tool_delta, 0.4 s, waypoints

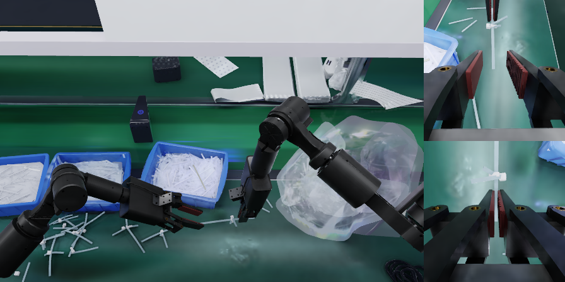R 80 882 449, -10 99 -1, -12 -1 99, 4. L -46 864 434, 74 67 7, 9 0 -100, 32. Camera 973, 0 78 63, 100 1 0

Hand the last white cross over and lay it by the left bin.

R500500500500500500497 L498498533502500498485
